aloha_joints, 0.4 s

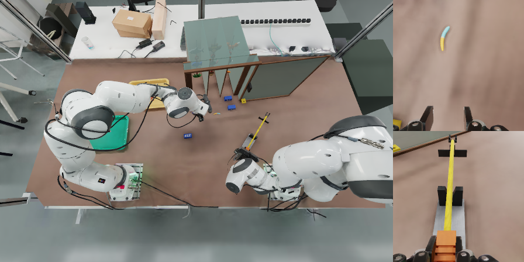R joints 63 6 24 -156 -51 115 166, 155 -288 76, 64 -45 -63, -57 -82 1, 22. L joints -17 30 -33 -118 23 156 6, 398 5 91, 9 -25 -96, -95 -31 -1, 38. Camera -33 28 1051, 32 1 -95, -1 -100 -2
[-0.299, 0.519, -0.584, -2.064, 0.405, 2.725, 0.109, 0.44, 1.105, 0.108, 0.419, -2.722, -0.882, 2.009, 2.891, 0.26]

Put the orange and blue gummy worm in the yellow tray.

[-0.444, 0.668, -0.520, -1.840, 0.459, 2.671, 0.071, 0.45, 1.104, 0.090, 0.420, -2.733, -0.878, 2.013, 2.883, 0.00]
